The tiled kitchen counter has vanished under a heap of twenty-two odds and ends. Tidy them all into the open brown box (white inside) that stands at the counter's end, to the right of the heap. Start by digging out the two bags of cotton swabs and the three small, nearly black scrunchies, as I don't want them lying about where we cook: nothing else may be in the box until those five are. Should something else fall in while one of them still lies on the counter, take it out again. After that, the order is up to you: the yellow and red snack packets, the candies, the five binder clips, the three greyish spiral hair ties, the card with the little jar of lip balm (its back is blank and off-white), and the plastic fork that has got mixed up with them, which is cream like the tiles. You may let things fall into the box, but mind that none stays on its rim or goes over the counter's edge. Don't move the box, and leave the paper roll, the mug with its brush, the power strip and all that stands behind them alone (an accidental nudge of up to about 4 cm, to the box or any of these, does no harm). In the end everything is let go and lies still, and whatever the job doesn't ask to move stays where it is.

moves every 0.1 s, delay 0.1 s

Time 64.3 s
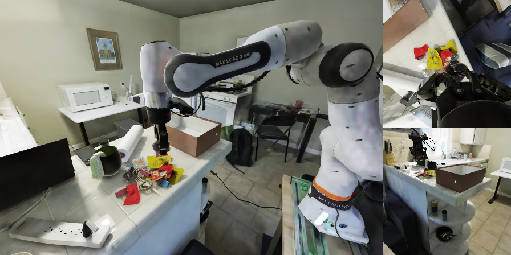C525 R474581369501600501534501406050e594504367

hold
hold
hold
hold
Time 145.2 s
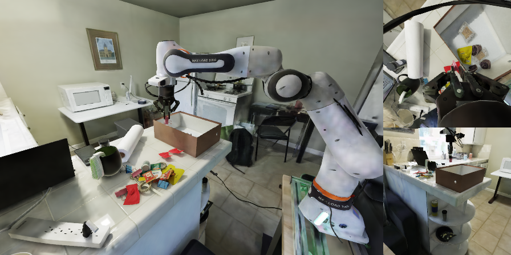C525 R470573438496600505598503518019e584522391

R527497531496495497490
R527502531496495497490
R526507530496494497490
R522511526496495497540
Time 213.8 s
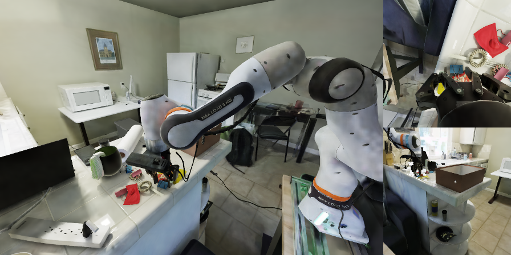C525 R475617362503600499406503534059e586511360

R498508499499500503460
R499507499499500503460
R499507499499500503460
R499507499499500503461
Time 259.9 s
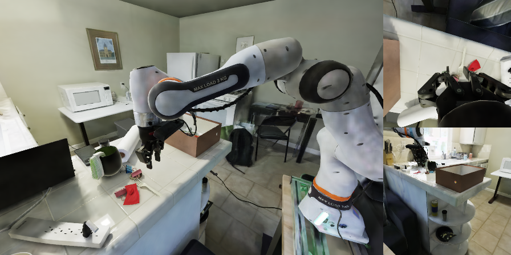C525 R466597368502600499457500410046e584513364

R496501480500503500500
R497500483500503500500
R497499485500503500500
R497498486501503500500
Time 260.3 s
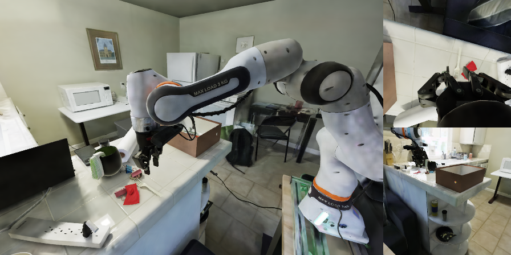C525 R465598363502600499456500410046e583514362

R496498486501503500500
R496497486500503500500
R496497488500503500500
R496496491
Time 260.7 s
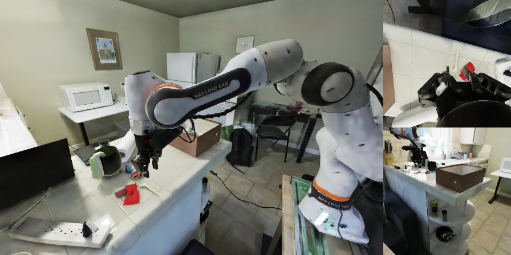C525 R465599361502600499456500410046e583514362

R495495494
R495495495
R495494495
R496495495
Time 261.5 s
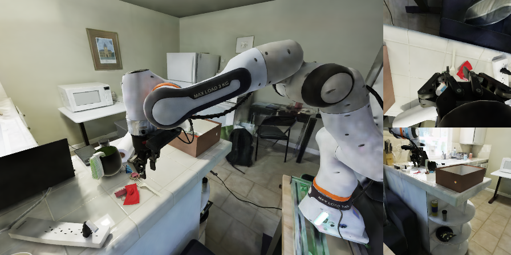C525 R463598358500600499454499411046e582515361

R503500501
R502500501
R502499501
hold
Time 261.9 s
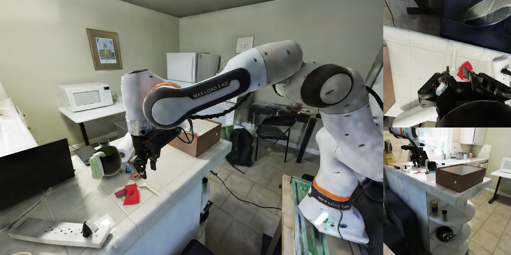C525 R463598358502600499453500411046e582516361

hold
hold
R499513501500501500490
R496526501500501500490
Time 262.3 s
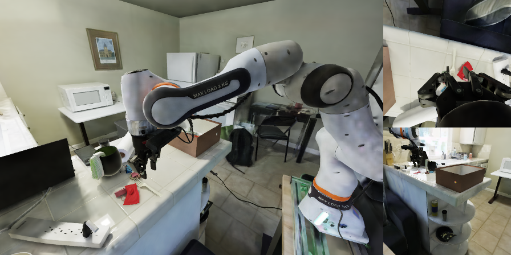C525 R464598358502600499453500411045e581516361

R495537501500502501493
R494541501
R494538501
R496532501
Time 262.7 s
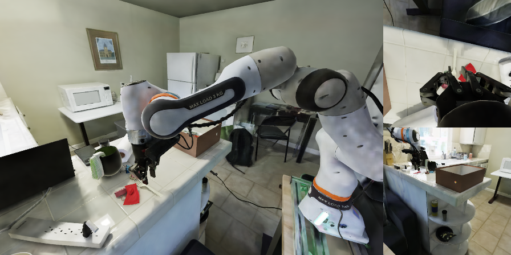C525 R463607358503600499452501412036e579519361

R497525501
R498519501
R499515501
R500512501
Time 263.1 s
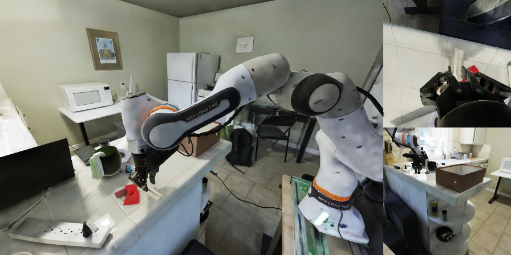C525 R462615358504600499452501412036e577521361

R500512501
R500512501
R500513501
R499511501
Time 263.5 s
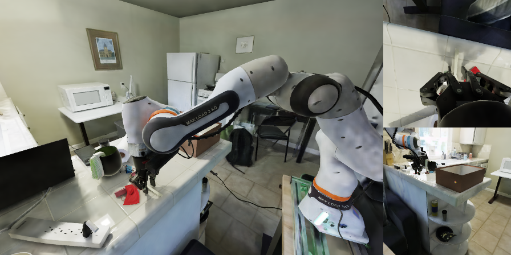C525 R462617358503600499452501412036e577522361

R499509502501501502464
R499508502501501502464
R500508502501500502468
R501509502500500502477
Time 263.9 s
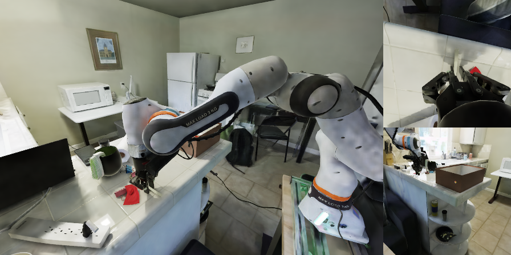C525 R462618358503600499452501412018e577522361

R501509502500500502487
R501509502500500502491
R501509502500500502491
R501509502500500502491
R501509502
R501509502
R502509502
R502509502
R502509502
R502509502
R502500502
R502491502
R502474502
R502457502
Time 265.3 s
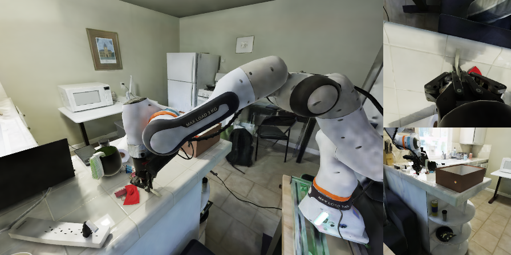C525 R462618358502600499452500412010e577521361

R503437504
R506424505
R508420510
R509421513
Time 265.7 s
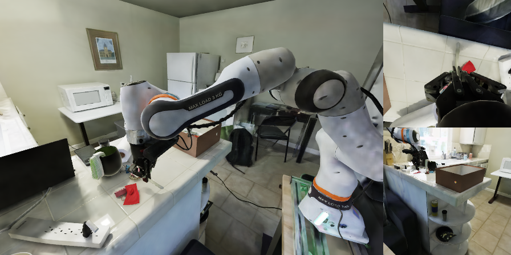C525 R461603359501600499452500412010e579518361

R509435514
R508448514
R506469509
R504484504
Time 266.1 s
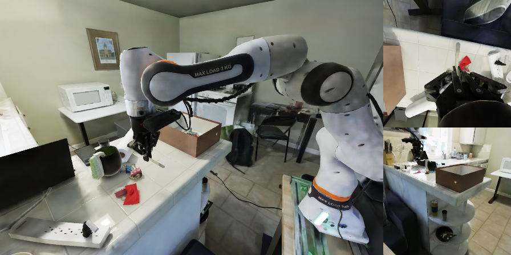C525 R463584363500600500450500413010e583515362

R504493501
R503496500
R503496500
R503496500
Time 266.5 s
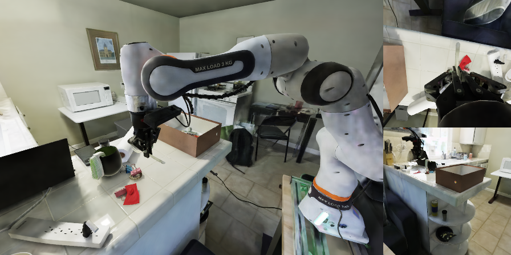C525 R463582364501600500450500413010e583514362

R502496500
R502496499
R501497499
R501498498
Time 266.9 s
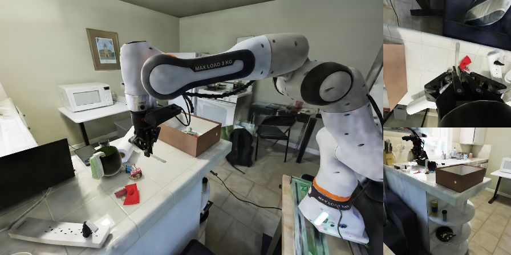C525 R463581364501600500452501412010e583514362

R501499498
hold
hold
hold
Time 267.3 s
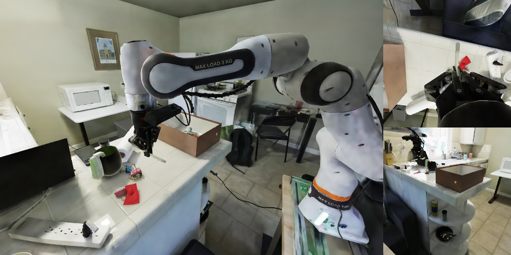C525 R463581363501600499452500412010e583514362

hold
R503497512500501500491
R506496525
R508494538500503500491
R511493545500503500491
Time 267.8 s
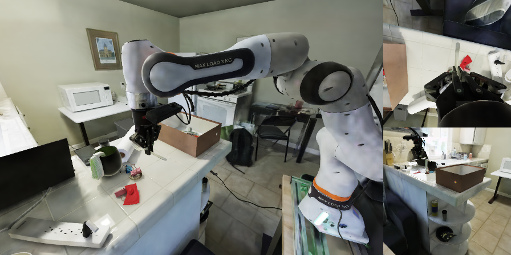C525 R464580367501600499451500413010e583514363

R512493546500503500491
R513494545500503501491
R514495543500503501491
R514496542500503501491
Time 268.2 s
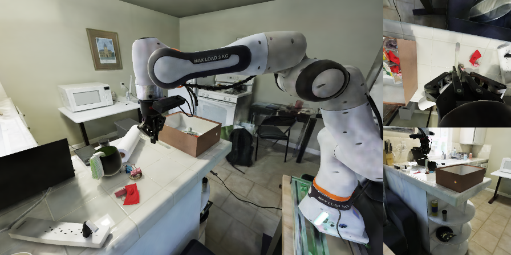C525 R466577382500600500448500414010e585513367

R513496542500503501491
R513496543500504501491
R512496543500504501491
R512497543500504501491
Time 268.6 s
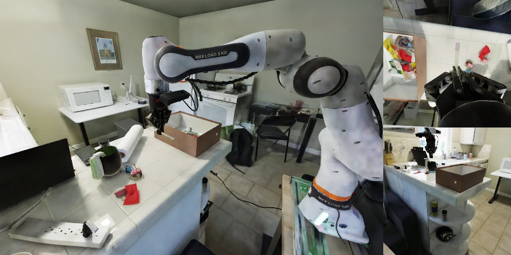C525 R469575396500600500445500417010e587511371

R512498543500504501491
R511498543500504501491
R511500543500504501491
R510501543500503501491
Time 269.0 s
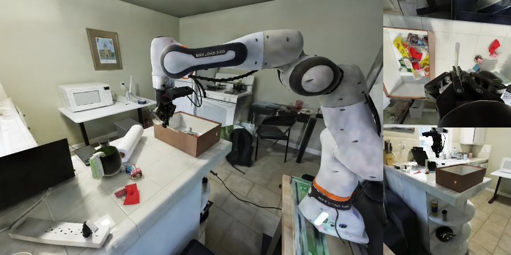C525 R473573411499600501441500419010e589510375

R509502543500503501491
R507502544500504502491
R506503545500504502491
R504504546501504502491
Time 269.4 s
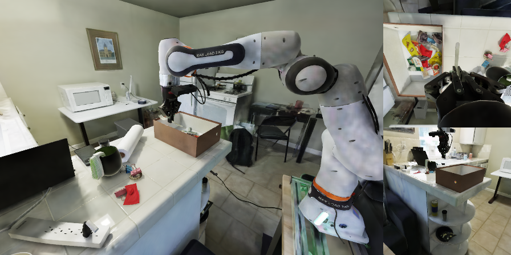C525 R477573424499600501438500422009e590510379

R502505547501503502491
R499506548501503502491
R497508548501503502491
R497510549501504502491
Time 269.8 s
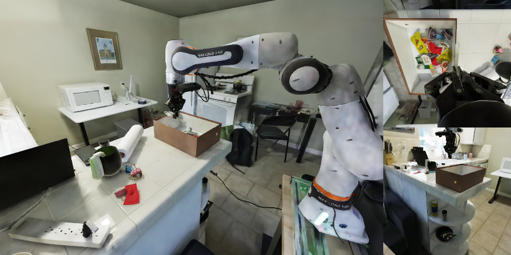C525 R482573438498600501435499424009e590511383

R497512549501504502491
R497513549501503502491
R497514549501503502491
R497515549501503501491
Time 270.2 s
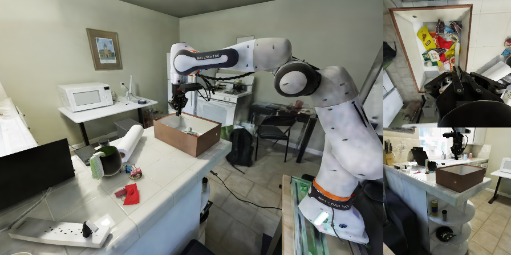C525 R485574452497600501432499427009e589515388

R498516550501503501491
R497515545501502501540
R496514541501502501540
R494509527501501501540
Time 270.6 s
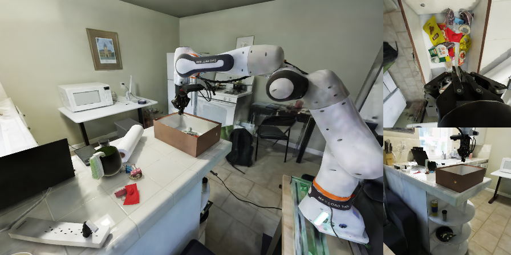C525 R487577465496600502429499429016e588520394

R492505516501500501540
R492502507501500500534
R492500504501500500525
R490502493501501500516
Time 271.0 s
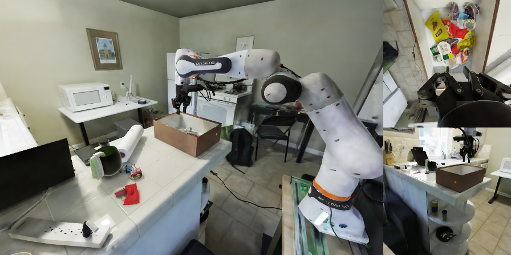C525 R487578470496600502429498430052e586523397

R488504483501501500507
R485506470500502500500
R483507459500504499500
R485507455500505499500
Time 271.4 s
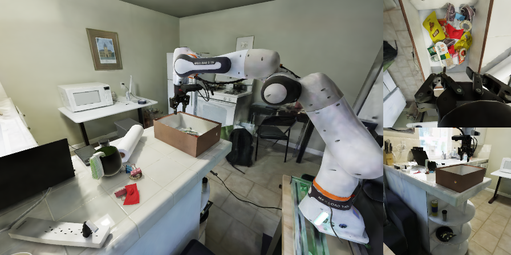C525 R484578465496600502430498429064e585523395

R487505452501505500500
R489504453501505500500
R491504455502506500500
R491505456502506500500
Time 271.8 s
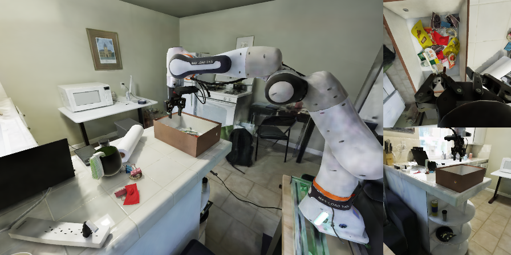C525 R479578450497600500428498431064e584521390

R491506456502506500500
R491507458502506500500
R490508458503506500500
R489508458503506500500
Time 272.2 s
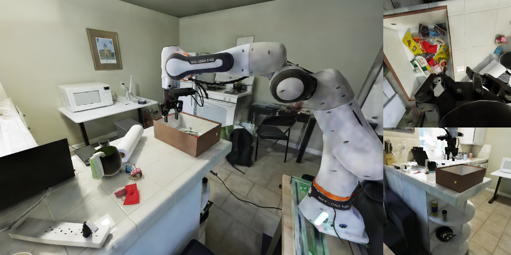C525 R475578436498600499425498433064e584518384

R489509458503506500500
R489510457503506500500
R488511457503506500500
R488511459503506501500
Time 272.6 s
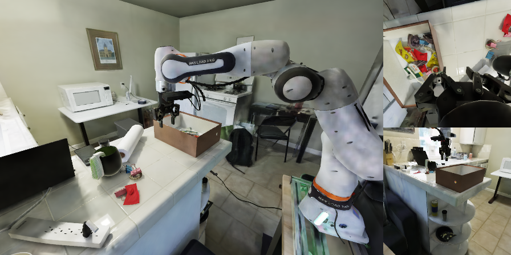C525 R472580422499600498423498436064e584516379

R488512459503506501500
R488513459503506501500
R488514460503506501500
R487515459503506501500
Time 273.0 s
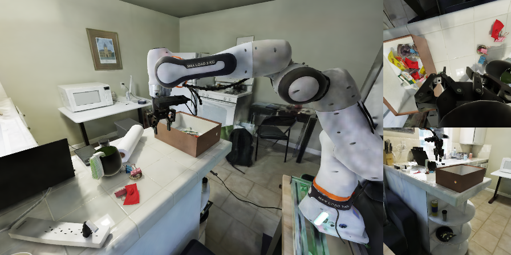C525 R468582409500600498421499439064e583516375

R487516459503506501500
R486516460503506501500
R485518460503506501500
R483519460503506501500
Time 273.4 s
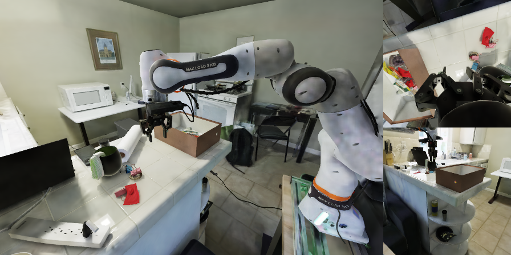C525 R465585395501600497418499442064e582516370

R481520461503505501500
R480521461503505501500
R478520461503505502500
R476519461503506502500
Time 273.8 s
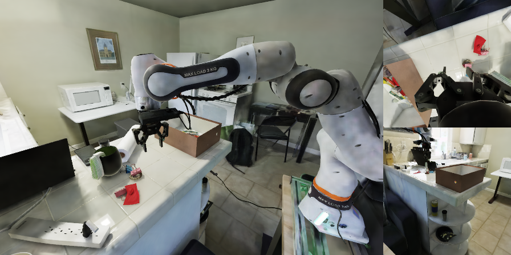C525 R463589381502600497417500445064e580518366

R475518461503506502500
R474518461503506502500
R475518462503505502500
R479515474503504502500
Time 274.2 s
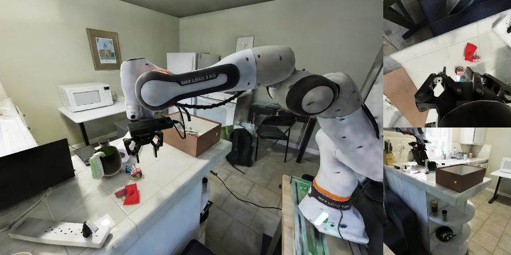C525 R459592368502600497415500448064e577521362

R481514477503504501500
R482512481503504501500
R484511482503504501500
R486511483503504501500
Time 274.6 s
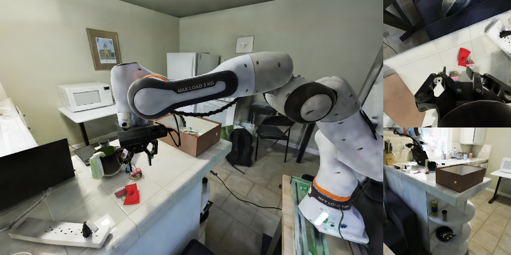C525 R455595360501600497414499449064e574525360

R488510485503504500500
R489510488502503500500
R490509490502503500500
R490509492502503500500
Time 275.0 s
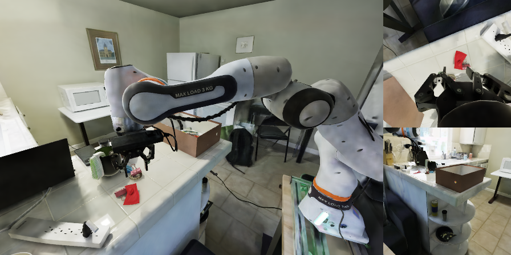C525 R453596355501600497413499450064e573528358

R491509492502503500500
R491509491502503500500
R492508492502503500500
R493507494503503500500
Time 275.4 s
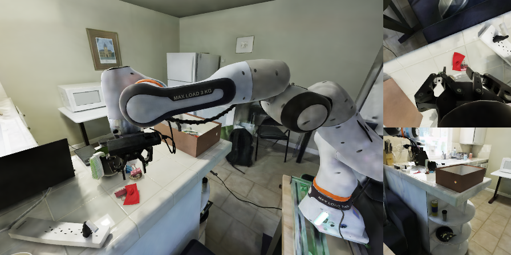C525 R452597353501600497413500451064e571530357

R493507497503503501500
R494506499503503501500
R494506500502502501500
R494506501502502501500
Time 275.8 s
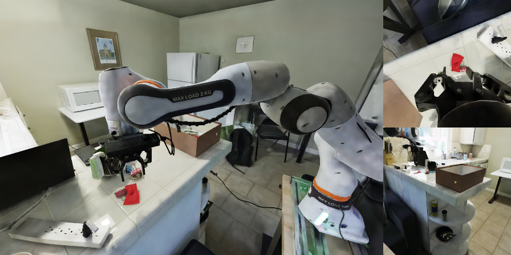C525 R452597352501600497413500451064e571531357

R495506500
R495505500
R496503500
R497501500
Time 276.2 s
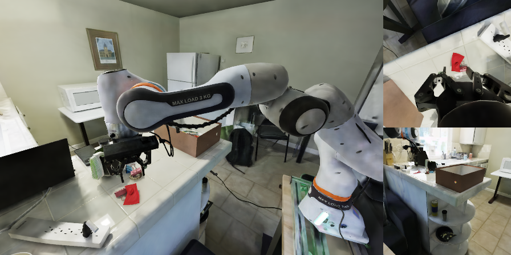C525 R451598352501600499412501452064e570533356

R498499500
R498499500
hold
hold
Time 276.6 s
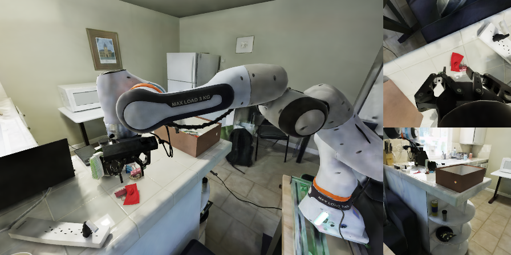C525 R451598352501600499412500453064e570533356

hold
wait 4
R499513498500504499500
R497525496500507499500
R496536495500509499500
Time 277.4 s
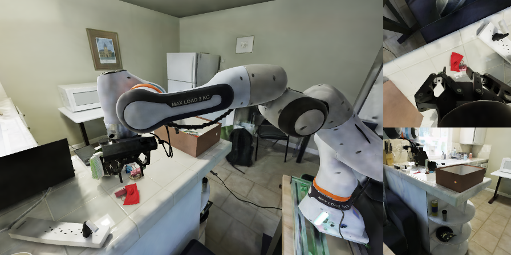C525 R450599352501600499411500454064e570534357

R495539494500508500500
R497535494500507500500
R500528495500505500500
R502520496
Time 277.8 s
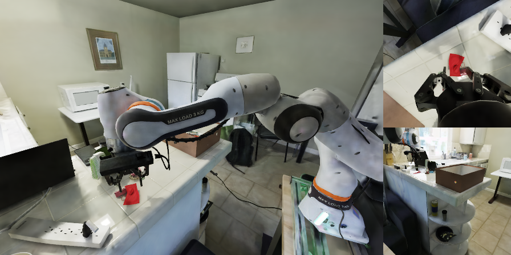C525 R448610351500600499408500461064e568538356

R505523497
R507526497
R508528497
R509530497500501497500
